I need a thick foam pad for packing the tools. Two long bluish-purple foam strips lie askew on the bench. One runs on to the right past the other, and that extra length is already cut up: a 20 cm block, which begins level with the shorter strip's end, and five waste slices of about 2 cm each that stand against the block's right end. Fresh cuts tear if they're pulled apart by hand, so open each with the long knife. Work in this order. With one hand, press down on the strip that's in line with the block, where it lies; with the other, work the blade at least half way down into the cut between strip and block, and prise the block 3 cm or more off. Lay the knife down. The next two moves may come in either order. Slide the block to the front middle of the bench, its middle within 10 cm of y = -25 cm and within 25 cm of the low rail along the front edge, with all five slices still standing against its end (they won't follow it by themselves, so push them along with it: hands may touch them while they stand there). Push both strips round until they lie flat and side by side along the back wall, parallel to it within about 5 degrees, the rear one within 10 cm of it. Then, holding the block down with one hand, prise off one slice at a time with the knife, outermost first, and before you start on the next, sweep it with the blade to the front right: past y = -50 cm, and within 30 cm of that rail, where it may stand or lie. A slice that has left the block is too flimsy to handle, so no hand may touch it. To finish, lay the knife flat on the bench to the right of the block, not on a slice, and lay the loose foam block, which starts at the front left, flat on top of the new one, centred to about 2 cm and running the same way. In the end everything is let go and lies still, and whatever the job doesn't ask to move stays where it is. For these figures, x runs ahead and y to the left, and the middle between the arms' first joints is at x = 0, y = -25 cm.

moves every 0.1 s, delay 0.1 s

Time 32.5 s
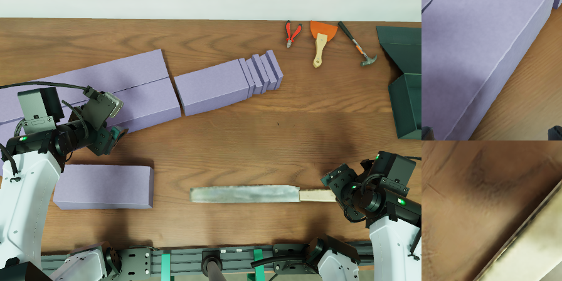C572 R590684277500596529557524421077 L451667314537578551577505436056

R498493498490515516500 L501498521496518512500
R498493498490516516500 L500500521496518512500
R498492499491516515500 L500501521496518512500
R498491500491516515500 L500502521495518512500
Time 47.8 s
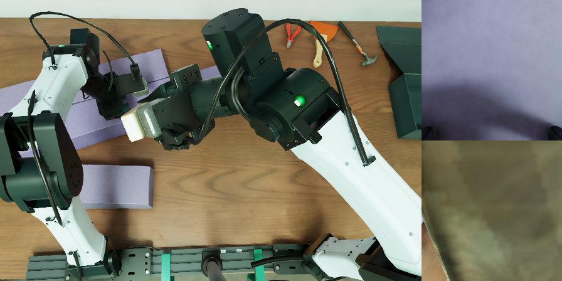C572 R480610296415553505469443576032 L451686332524597507534499406055

R506512510 L500505494
R506515508 L500505494
R506517506 L500505494
R507519505 L499505494
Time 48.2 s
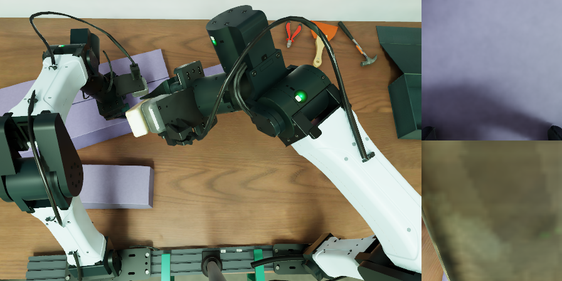C572 R481611298415552505469443576032 L451686332524597507534499406055

R507516505 L499505494
R508514504 L500505494
R508513503 L500505494
R509512502 L500505494
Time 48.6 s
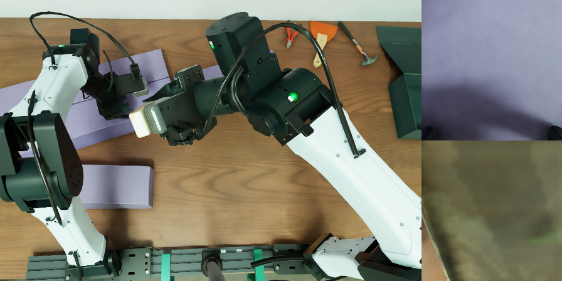C572 R481616299416553504468444577032 L451686332524597507534499406055

R509510502 L500505494
R510510501 L500505494
R511512501 L500505494
R511513501 L500505494
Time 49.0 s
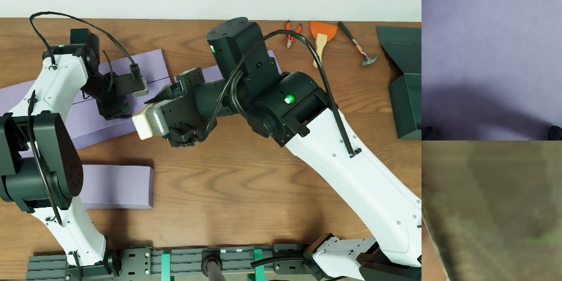C572 R481618299415553504468442575032 L451686332524597507534499406055

R510515502 L500505494
R510517502498503499490 L500505494
R510519503497503498490 L500505494
R510521502496503498490 L500505494
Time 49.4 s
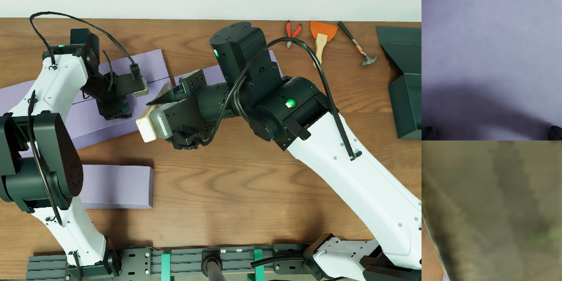C572 R482619299414551505469440574032 L451686332524597507534499406055

R510522503496503497490 L500505494
R510524503495503497490 L500505494
R510525503495504497490 L500505494
R511527503494504497490 L500505494
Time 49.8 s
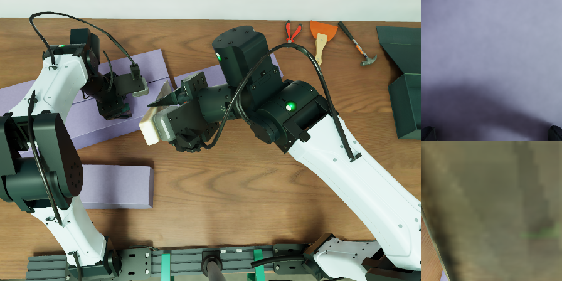C572 R482620299414550505469438572032 L451686332524597507534499406055

R511528503493504496490 L500505494
R511529504493504495490 L500505494
R511531505493505495490 L500505494
R511533505492505495490 L499505494
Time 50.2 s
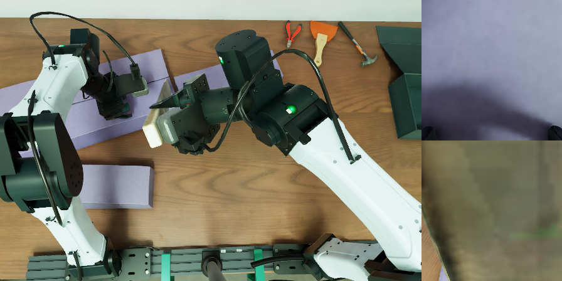C572 R483621299413549505469437571032 L451686332524597507534499406055

R512535506491505495490 L499505494
R513536506491506494490 L500505494
R513538506491506494490 L500505494
R512537506490506494490 L500505494
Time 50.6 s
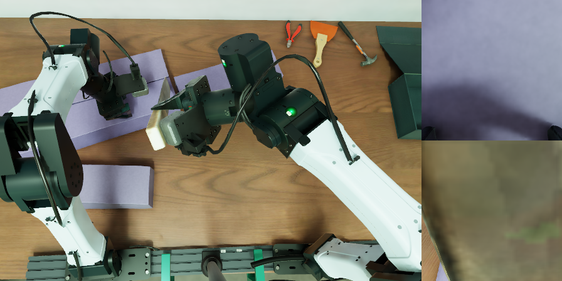C572 R484622299412547505469435569032 L451686332524597507534499406055

R514535508489507493490 L500505494
R517534509489507493490 L500505494
R519533509489507493490 L500505494
R520533510489507492490 L500505494
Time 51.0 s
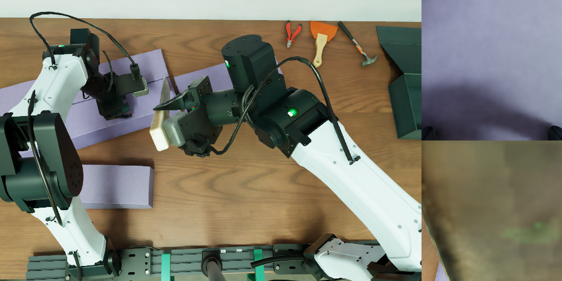C572 R485623299411546504469434569032 L451686332524597507534499406055

R520531510490508492490 L500505494
R521531511490509492490 L500505494
R521530512490509492490 L500505494
R522529512490509492490 L500505494
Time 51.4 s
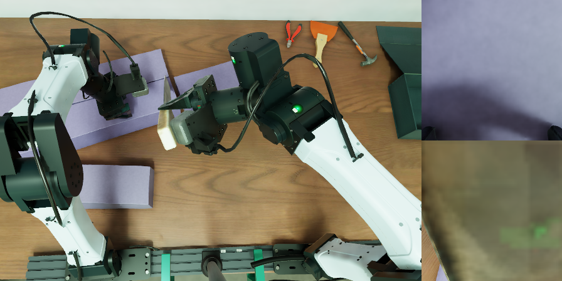C572 R487623300411546502468434568032 L451686332524597507534499406055

R522529513490510492490 L499505494
R521529513490511492490 L499505494
R518529512490511491490 L500505494
R516529511490511491490 L500505494
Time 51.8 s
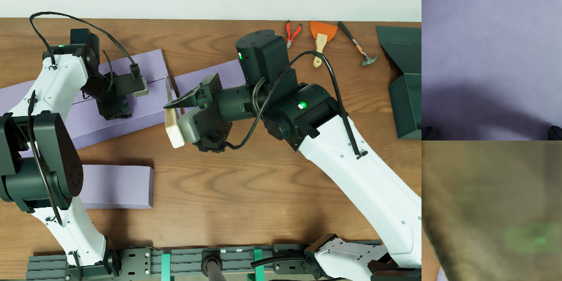C572 R489623300411545501468434568031 L451686332524597507534499406055

R516529511490511491490 L500505494
R515528511490511491490 L500505494
R515528511490511491490 L500505494
R513528511490511491490 L500505494
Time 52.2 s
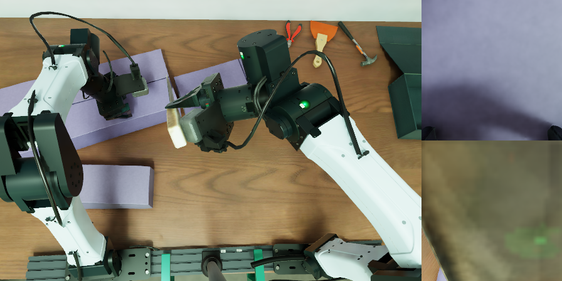C572 R490624301411546502467435569031 L451686332524597507534499406055

R508522509493509494490 L500505494
R498496505503501501490 L500505494
R497493500503498502490 L500505494
R497493498503497502490 L500505494
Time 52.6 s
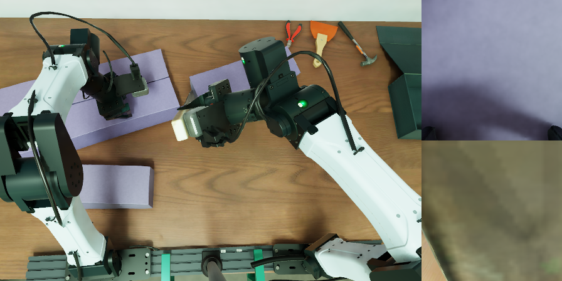C572 R494633304417555506470446579031 L451686332524597507534499406055

R497493498503497502490 L500505494
R497493498503497502490 L500505494
R497493498503498502490 L499505494
R497493498503498502490 L499505494
R497493498503498502490 L500505494
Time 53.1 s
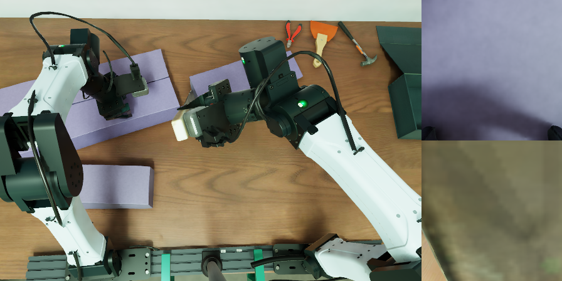C572 R494632304417555506470446579031 L451686332524597507534499406055

R498494498502498502490 L500505494
R499495498502498502490 L500505494
R499495498 L500505494
R499495497 L500505494
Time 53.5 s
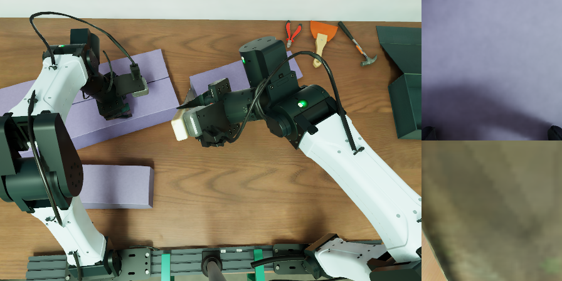C572 R494632304416554506470445578031 L451686332524597507534499406055

R499496497 L500505494
R499496498 L500505494
R500496498 L500505494
R500497499 L500505494
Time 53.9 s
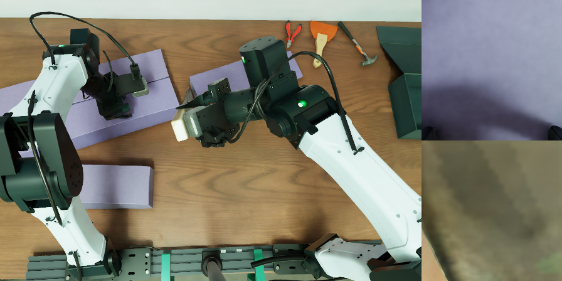C572 R493632304416553506470444577031 L451686332524597507534499406055

R500497499 L500505494
R500498499 L499505494
R500498500 L499505494
R496484498 L500505494
R492469496 L500505494
R487457496 L500505494
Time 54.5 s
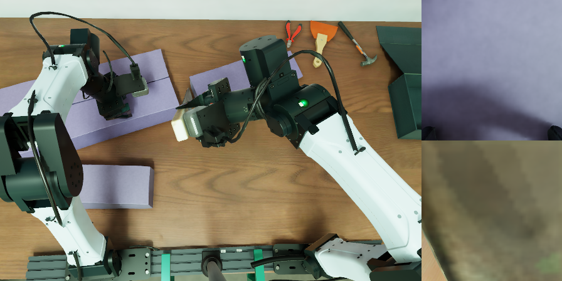C572 R493629303415553505469444577031 L451686332524597507534499406055

R489469498 L500505494
R489477500498502498490 L500501494
R489481501495503496490 L500497494
R484473502496503497490 L500494494
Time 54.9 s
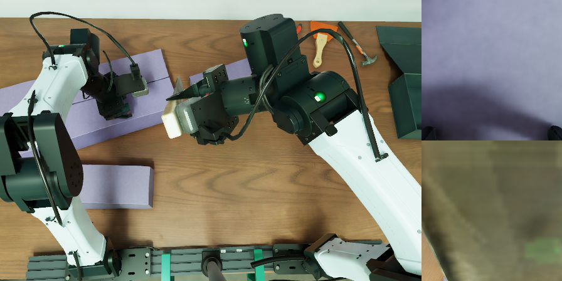C572 R490615300414551505469441574031 L451686332524597507534499406055

R487483505497504498490 L499493496
R506494508498508495490 L499485496
R524503510498512491490 L500477497
R536500511500515489490 L499470500
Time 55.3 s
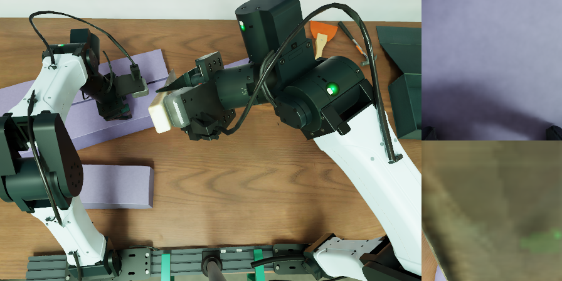C572 R489606299415552505469441575031 L451685330525597504533495406055

R529494512503513493490 L498472509505499501500
R533492511506514493490 L496471510507493501493
R538497510504514491490 L495470506507488501493
R542503512503516489490 L493467504506484501500
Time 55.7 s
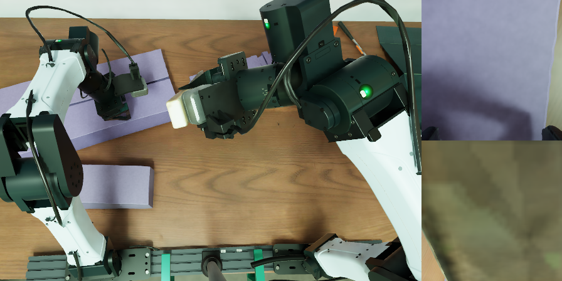C572 R498605300420558514474444579031 L451682329525597502535493407050

R542508516502517488490 L488466498506480501492
R543514516501517486490 L483470493505477501492
R538516515500515487490 L482475492504479501500
R538520517499516486490 L478476489504478501492
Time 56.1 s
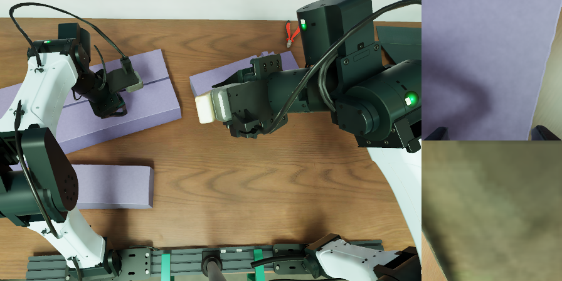C572 R511607302429566525480447582031 L449676328524597508549495413042

R540525516497516485490 L474477486504478502492
R537527514496515486490 L474479486503479502500
R537531515495515485490 L471479485504479502493
R539537514492515484490 L469481481504478502493
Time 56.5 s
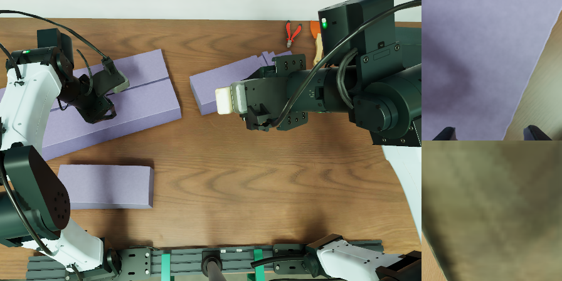C572 R521610305440573533486450585031 L443673323523596513565495424033

R537537514492515484490 L470483481503480502500
R537539514491515484490 L468483480504480503492
R538542514490515484490 L466485479504480503492
R537543513489514484490 L467486478503481503500
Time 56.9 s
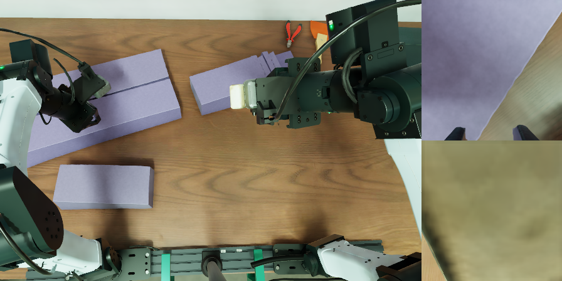C572 R531617308453581536492455589031 L434671317520596518578496437023

R538545514488515484490 L466486478503481503492
R539548514487515484490 L465488477503480503493
R538548513486515484490 L466489478503481503500
R539549511485515484490 L466490477503481503494
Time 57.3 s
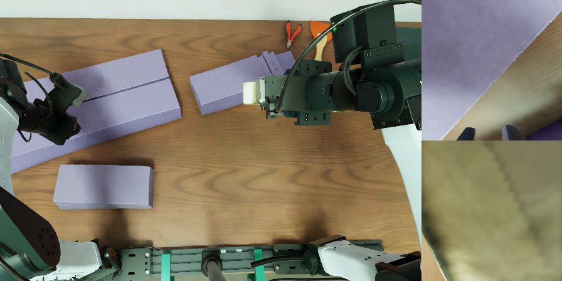C572 R540625312466587535498462592031 L424670309516596522588496453015

R541549510485516484490 L466491476503481503494
R540548508485516485490 L467491476503482503500
R542549507484516484490 L468492476503482503492
R542549506484516484490 L467493476503482503492
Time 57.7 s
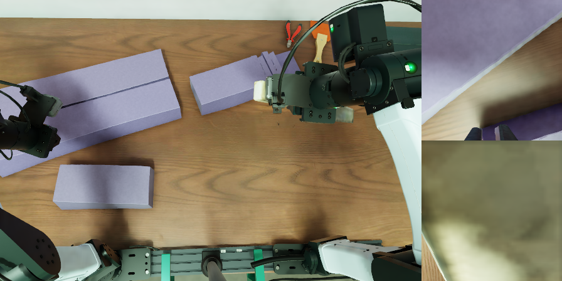C572 R549635315479593530505470595031 L414670302511596525595497470004

R542547504484516485490 L469494477503482503500
R543548502484516485490 L470495478503482503500
R545547501484516484490 L471496478503481502500
R544547501485516484490 L472496478503481502500
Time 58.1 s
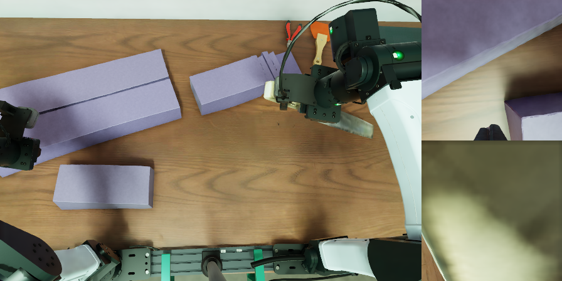C572 R559644317492597522515480597031 L404671294506596528599497487000

R545547500485516484490 L475497480503481502500
R546546499485516485490 L477497482503481502500
R547546497484516485490 L478497483502481502500
R548546496484516484490 L480498484502481502500
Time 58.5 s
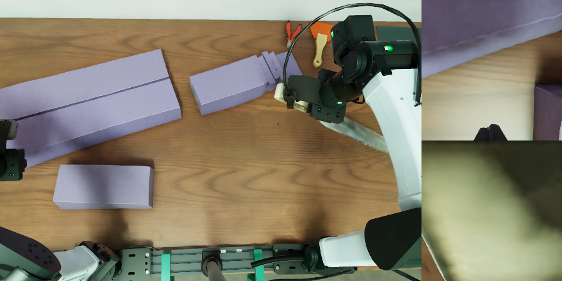C572 R569654319502599512526487596031 L396673288501595530600497505000

R547546494484516484490 L482500485502481502500
R548545493484516484490 L483501485501480502500
R537535491487512487490 L487498488501484503500
R538534490487512487490 L490498491501484503500
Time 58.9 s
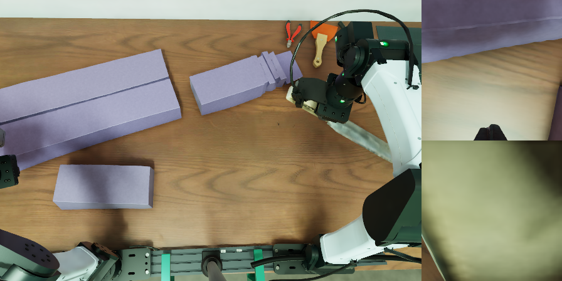C572 R580664321512599502537494593031 L392676285497595531598496521000

R540535489487512487490 L491499492501483503500
R547541490485514486490 L490501491501480503500
R539534488486511488490 L491498491500483503500
R538532487487511488490 L493495492500488502500
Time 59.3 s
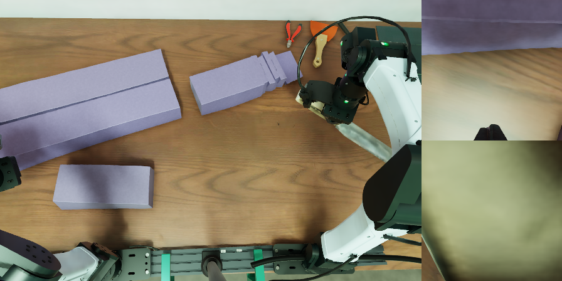C572 R589672321518598493546498589031 L390679284493595531594496533000

R540531490489512487490 L493491494500492503500
R547536490487514486490 L493491495500494504500
R539530488488511488490 L493491496500495504500
R539526490490510488490 L493491496500495504500
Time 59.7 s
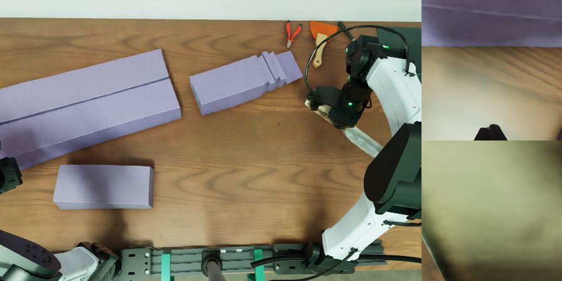C572 R599680321522596484555501583031 L390679283492595530592496538000

R542523493491511487490 L494492496501496504500
R548529492490513487490 L496495498500498502500
R539525490490510488490 L498498499
R526525489491506490490
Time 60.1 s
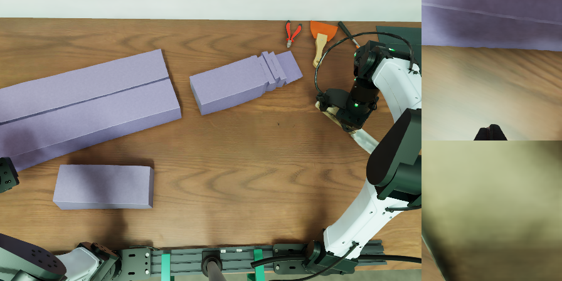C572 R608687321524595478563501577031 L389677282488595530591499541000

R516526491493503491490
R512528491493502492490
R509531484490502493490
R506529481489502495490
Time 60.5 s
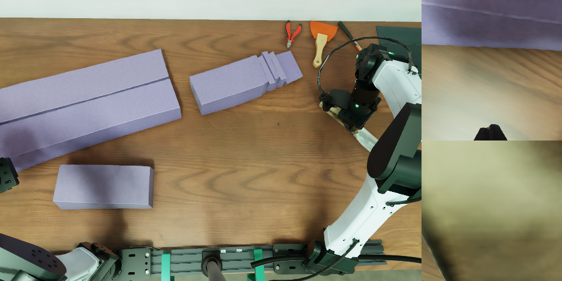C572 R612691323528594480566497575031 L389677282488595530591499541000

R504528480490502496490
R503523481490502497490
R502521481490502498490
R502519482490502498524
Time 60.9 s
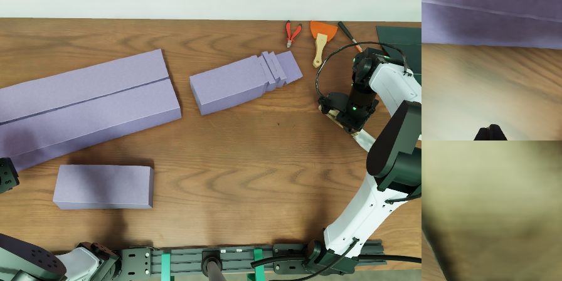C572 R613694323530593479566496575031 L389677282488595529591499541000

R502518482491502498524
R502518483491502498519
R502518482491501498500
R501516484492501498500
